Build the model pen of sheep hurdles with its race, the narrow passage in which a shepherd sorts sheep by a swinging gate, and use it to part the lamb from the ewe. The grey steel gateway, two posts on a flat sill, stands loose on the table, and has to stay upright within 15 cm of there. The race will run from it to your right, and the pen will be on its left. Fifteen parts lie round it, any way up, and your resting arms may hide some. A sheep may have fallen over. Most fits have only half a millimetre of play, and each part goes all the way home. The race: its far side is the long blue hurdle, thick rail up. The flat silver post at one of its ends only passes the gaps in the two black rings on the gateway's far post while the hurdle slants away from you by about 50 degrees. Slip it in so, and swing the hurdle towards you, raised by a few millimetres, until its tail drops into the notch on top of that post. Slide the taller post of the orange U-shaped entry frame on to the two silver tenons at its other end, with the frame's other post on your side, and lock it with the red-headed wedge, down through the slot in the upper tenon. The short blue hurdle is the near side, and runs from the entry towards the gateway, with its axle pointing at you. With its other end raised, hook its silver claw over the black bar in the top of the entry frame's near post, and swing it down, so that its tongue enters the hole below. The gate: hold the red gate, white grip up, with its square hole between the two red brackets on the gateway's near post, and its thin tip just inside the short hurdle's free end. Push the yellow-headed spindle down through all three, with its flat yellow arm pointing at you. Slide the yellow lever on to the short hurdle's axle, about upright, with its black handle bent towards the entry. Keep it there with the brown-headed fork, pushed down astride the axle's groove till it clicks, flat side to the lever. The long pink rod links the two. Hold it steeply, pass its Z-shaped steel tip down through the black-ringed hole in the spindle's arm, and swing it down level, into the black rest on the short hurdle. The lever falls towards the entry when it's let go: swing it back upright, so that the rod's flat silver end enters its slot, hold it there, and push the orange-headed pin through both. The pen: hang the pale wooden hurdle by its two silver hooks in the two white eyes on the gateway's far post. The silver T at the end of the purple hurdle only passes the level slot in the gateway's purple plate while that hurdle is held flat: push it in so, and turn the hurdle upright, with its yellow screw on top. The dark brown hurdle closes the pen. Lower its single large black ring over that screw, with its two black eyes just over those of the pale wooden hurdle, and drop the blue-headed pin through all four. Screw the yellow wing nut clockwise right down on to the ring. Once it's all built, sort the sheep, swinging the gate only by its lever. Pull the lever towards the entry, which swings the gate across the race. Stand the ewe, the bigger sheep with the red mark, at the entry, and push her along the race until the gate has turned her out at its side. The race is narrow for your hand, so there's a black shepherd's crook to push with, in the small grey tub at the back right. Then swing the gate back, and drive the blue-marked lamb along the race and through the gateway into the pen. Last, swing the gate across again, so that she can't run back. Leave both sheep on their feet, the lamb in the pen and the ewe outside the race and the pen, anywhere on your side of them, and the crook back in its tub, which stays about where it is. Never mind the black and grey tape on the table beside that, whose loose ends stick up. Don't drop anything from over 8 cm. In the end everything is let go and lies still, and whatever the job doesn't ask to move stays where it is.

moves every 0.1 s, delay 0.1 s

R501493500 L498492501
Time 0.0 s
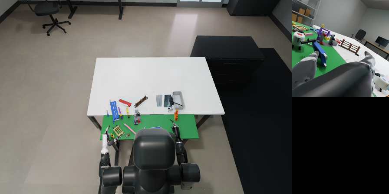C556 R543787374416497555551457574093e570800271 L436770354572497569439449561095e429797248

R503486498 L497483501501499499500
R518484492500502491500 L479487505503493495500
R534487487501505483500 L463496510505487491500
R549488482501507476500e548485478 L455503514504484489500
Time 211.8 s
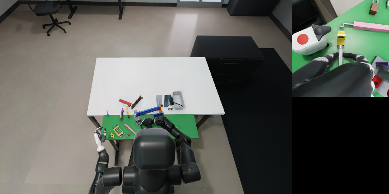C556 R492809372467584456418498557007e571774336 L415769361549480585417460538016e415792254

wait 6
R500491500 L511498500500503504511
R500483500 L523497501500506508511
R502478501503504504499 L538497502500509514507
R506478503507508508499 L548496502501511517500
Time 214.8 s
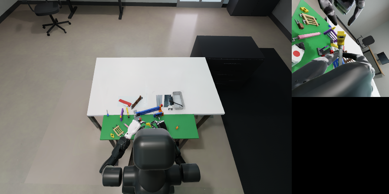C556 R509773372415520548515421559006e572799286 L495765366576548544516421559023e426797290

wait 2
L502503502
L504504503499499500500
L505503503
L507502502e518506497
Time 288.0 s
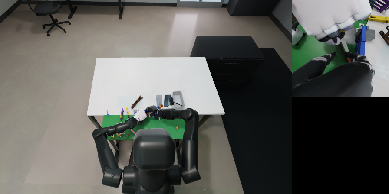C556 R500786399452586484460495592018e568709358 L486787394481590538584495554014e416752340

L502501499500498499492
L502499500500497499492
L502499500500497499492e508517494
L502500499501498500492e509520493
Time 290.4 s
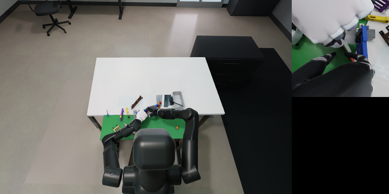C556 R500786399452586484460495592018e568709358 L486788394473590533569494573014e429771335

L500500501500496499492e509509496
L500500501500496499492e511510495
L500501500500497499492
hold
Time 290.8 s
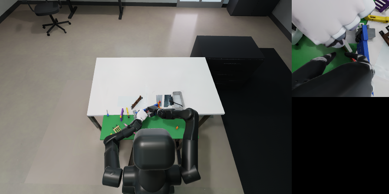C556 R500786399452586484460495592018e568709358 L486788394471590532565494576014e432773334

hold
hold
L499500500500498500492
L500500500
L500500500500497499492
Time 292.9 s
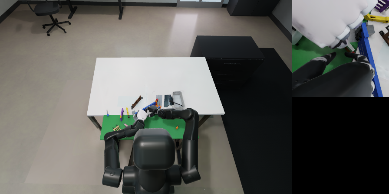C556 R500786399452586484460495592018e568709358 L486788394468590529554492584014e433768338

L500500501
L501501500501501501492
L501502499
L502504498501502501492e507519488
L501505498e510523485
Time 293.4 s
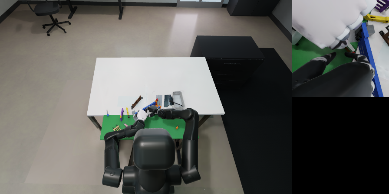C556 R500786399452586484460495592018e568709358 L486788394467590529554492584014e433768338

L501507496
L502507496
L502507496e507515488
L501508497499502500492e509519486
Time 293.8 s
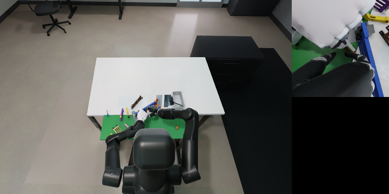C556 R500786399452586484460495592018e568709358 L486788395467589532555491583014e436774334

L501510495
L501509495
L500508496e503507494
L501508497e503506495
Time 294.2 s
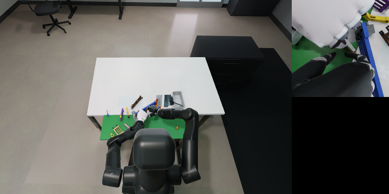C556 R500786399452586484460495592018e568709358 L486788395468589533555489583014e438777332

L501508496
L500500500500500500492
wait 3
R507498497500502504500 L501501499
R514497494500505508500 L501500498
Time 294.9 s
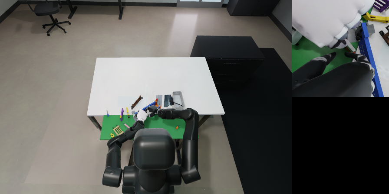C556 R500786399451586485460494592018e569709357 L486788395468589533555489583014e439778331

R525497490499508513500
R533497487498511516500 L500499499e509508494
R541497483498514520500 L500499499499505500492e503508493
R546497481498515523500 L501501498499509499492
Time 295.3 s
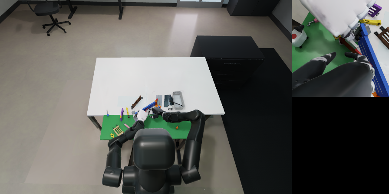C556 R506783396438578490469487594018e579710356 L486788395467588533556490582014e439779330

R550499480497516523500 L501500499500511499492
R551500480497516523500 L500500499500511500492
R549500479497516523500 L499500500500510500492
R549501478497516523500e552538456 L498501500499510500492
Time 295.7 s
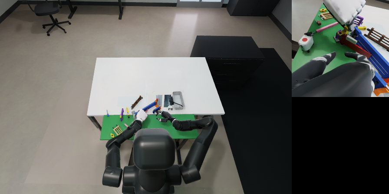C556 R521779390415553503493482598018e600719347 L486788395472589536565490575014e436779329

R549501478497516523500e548541450 L499500500500511500492
R551502478497517523500 L499500500500511500492e478488504
R551505476496516522500 L499499500500511500492e478485505
R547503476497515522500e532541438 L499499500500512501492
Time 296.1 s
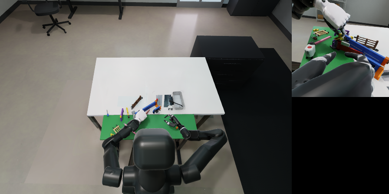C556 R538775383405522521518484597018e616732331 L486788395478589540576490565014e430777329

R540503479497513519500e528547432 L499499500500512501492
R538507479496512517500 L499499500500511501492
R537509479496512516500 L499500499500511501492
R533509480496512516500 L500500499500512501492e480479507
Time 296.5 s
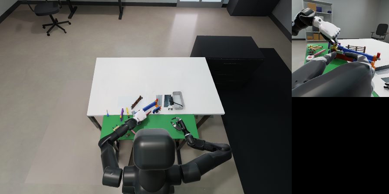C556 R553772377407494537538494592018e626748309 L486788395485589543585490551014e423772331

R532507480496511517500 L501500499500507500492e483479508
R532506479496511519500 L499500499500503501492
R538505478496514521500
R541504476496515522500 L501500498
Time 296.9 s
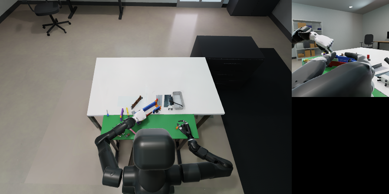C556 R565770372417474550550505586019e626761287 L487788395488589544589490544014e418767332

R542503475497516524500e473534433 L501499498e495490504
R543501475498516524500e469530439 L501499499e495489505
R541502476497516524500
R539501477497515523500
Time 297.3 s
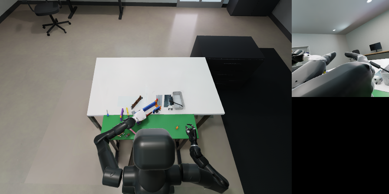C556 R579768366437453562560522577019e619772267 L487788395488589544589490544014e417765333

R531499481499512518500e476513466
R527498484500510514500e477512473
R521500488499508512500
R517500490499506510500 Le497492504
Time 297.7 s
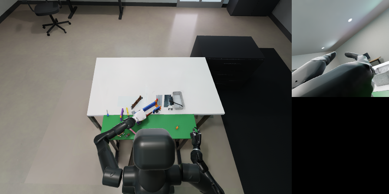C556 R594767359465441572564541565019e610777254 L487788395488589544589491544014e417764333

R509500494499503506500e488506489 Le497493503
R504500496e489506493
R501501498
hold
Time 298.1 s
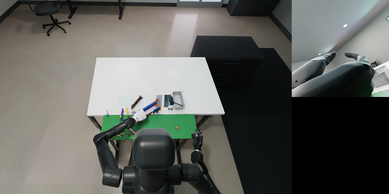C556 R597767358472439574564546562019e607779251 L487788395488589543590491544014e416763334

hold
hold
L500501500
L500502500
L500503500
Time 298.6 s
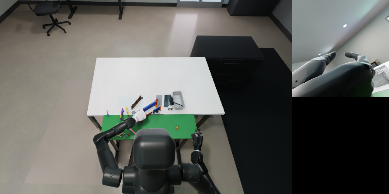C556 R597767357472439574564546562019e606779251 L487788395488589544590491544014e416763334

L501504499
L501505499
L500506499
L500507498
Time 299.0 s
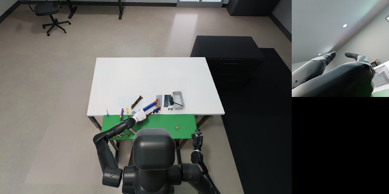C556 R597767357472439574563546562019e606779251 L487788395488589544590490543014e416763334

L500508498
L500509498
L500500500500500500492
hold
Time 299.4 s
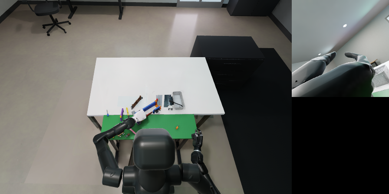C556 R597767357472439574563546562019e606779251 L487788395489589545590490543014e416763334

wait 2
L501500500
L501499501498500500492
L501500501
L502500502498500499492
L501503501499501500492
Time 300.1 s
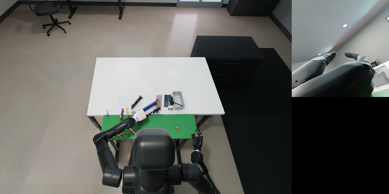C556 R597767357472439574563546562019e606779251 L487788395489589543590490543014e416762334

L500505500
L499507500
L499507500500499500492e498499500
L499508498e498500499
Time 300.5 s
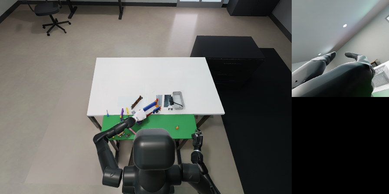C556 R597767357472439574563546562019e606779251 L487788396490590543590490543014e416762334

L499509497500500501492
L499509497
L499509497
L500500500500500500492
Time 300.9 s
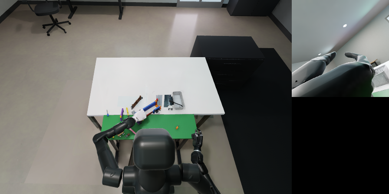C556 R597767357472439574563546562019e606779251 L487788396490589545590489542014e415762334

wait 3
L499500500
L499497500
L499498501498500500492
L499498502497500499492
L500497502497500499492
L500498502496500499492
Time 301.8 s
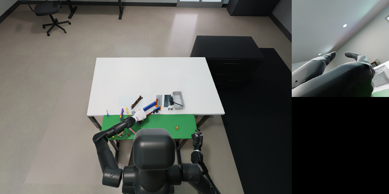C556 R597767357472439574563546562019e606779251 L487788396491590543590489543014e415761335

L499498502
L499497502
L499498502
L499498501
